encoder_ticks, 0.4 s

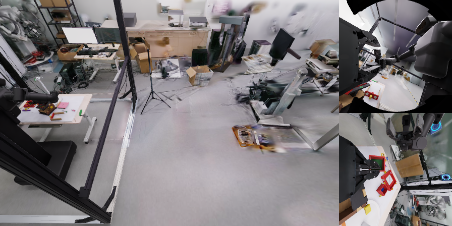R joints -44 -45 86 -109 -59 7 -1, 359 92 183, 28 86 -43, 88 -41 -24, 5. L joints -57 59 -95 -79 -64 -70 72, 264 143 319, -10 -96 25, -44 -18 -88, 75. Camera -1253 -1711 1713, 67 -1 -74, -2 -100 0
1551,1541,3032,808,1374,2131,2036,5,1396,2720,966,1154,1316,1247,2873,75

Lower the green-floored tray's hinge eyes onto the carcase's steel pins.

1466,1638,3016,804,1294,2397,1907,0,1396,2720,966,1154,1316,1246,2873,75
